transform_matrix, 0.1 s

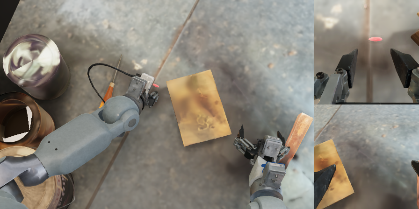R 427 -208 238, 81 12 -57, 14 -99 -1, 101. L 490 147 56, 54 -8 -84, -13 -99 1, 46. Camera 136 3 1329, 24 8 -97, 31 -95 0
right matrix: 0.571 0.138 0.809 0.427 0.068 -0.990 0.120 -0.208 0.818 -0.014 -0.575 0.238; gripper: 0.101
left matrix: 0.830 -0.127 0.543 0.490 -0.101 -0.992 -0.077 0.147 0.548 0.009 -0.836 0.056; gripper: 0.046

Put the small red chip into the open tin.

left matrix: 0.829 -0.133 0.543 0.493 -0.112 -0.991 -0.072 0.145 0.548 -0.001 -0.836 0.052
